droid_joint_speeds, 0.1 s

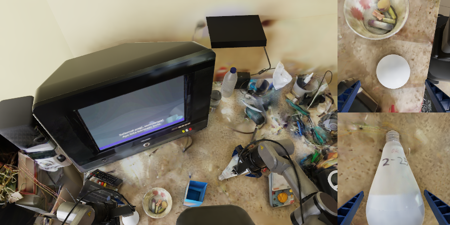R joints -41 -51 37 -64 106 -68 -23, 435 -292 66, 9 24 -97, 84 50 20, 100. L joints 4 60 -18 -111 -104 -60 -25, 234 249 76, 8 -46 -88, -98 -18 0, 101. Camera 59 56 1270, 49 -2 -87, -6 -100 -1

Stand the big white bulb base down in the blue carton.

[-0.01, 0.03, 0.01, 0.06, 0.00, 0.02, -0.03, 0.00, 0.00, 0.00, 0.00, 0.00, 0.00, 0.00, 0.00, 0.00]
